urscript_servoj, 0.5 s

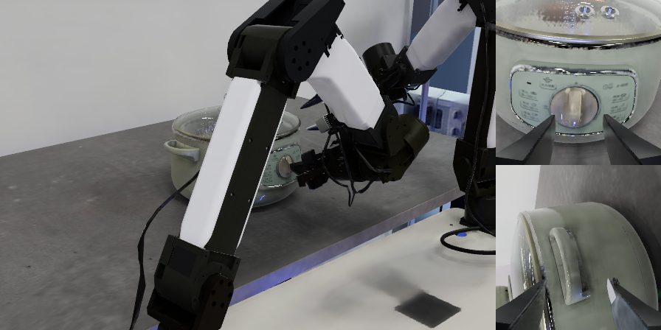R joints -14 85 39 7 -58 57, 362 -240 123, 59 72 -37, -27 -25 -93, 42. L joints -84 119 75 -22 -74 -70, 220 -85 99, 96 2 -29, 5 -100 7, 33. Camera -471 596 457, 73 -59 -35, -63 -78 0
servoj([-0.2469, 1.4862, 0.6879, 0.1280, -1.0182, 0.9904]) # right
rq_move(132) # right
servoj([-1.4590, 2.0814, 1.3116, -0.3820, -1.3002, -1.2266]) # left
rq_move(160) # left

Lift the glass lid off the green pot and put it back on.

servoj([-0.3104, 1.4399, 0.6926, 0.0208, -1.0718, 0.8919]) # right
rq_move(128) # right
servoj([-1.5025, 2.0902, 1.3952, -0.6921, -1.2777, -1.3810]) # left
rq_move(159) # left
